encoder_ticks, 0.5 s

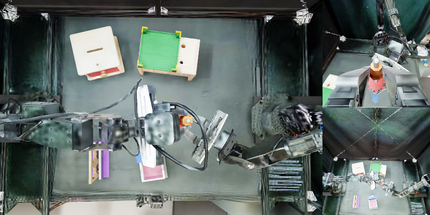R joints 25 -13 47 -110 62 130, -1 -59 278, 50 87 -2, -87 50 0, 17. L joints -4 1 -15 12 47 -14, -4 -60 411, 9 -85 -51, -99 -10 0, 20. Camera -2 2 884, 6 -2 -100, 0 -100 2
2338,1905,2577,798,2753,3527,17,2003,2054,1872,2185,2580,1890,20

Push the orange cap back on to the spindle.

2338,1905,2577,798,2753,3527,0,2010,2047,1909,2169,2556,1889,0
